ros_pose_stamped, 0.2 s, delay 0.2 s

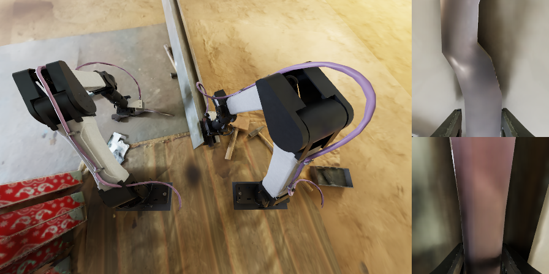R 269 -29 65, -16 43 -89, 21 -87 -45, 27. L 418 406 17, 0 -4 -100, -99 -16 1, 30. Camera 61 -4 655, 31 -2 -95, -1 -100 2
right_pose: {position: {x: 0.2689, y: -0.0293, z: 0.0654}, orientation: {x: -0.965, y: -0.120, z: 0.056, w: 0.228}}
right_gripper: {position: 0.0269}
left_pose: {position: {x: 0.4180, y: 0.4055, z: 0.0167}, orientation: {x: 0.763, y: -0.646, z: 0.013, w: 0.016}}
left_gripper: {position: 0.0296}

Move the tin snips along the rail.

right_pose: {position: {x: 0.2667, y: -0.0319, z: 0.0627}, orientation: {x: -0.965, y: -0.119, z: 0.062, w: 0.223}}
right_gripper: {position: 0.0379}
left_pose: {position: {x: 0.4180, y: 0.4055, z: 0.0125}, orientation: {x: 0.762, y: -0.647, z: 0.012, w: 0.015}}
left_gripper: {position: 0.0000}
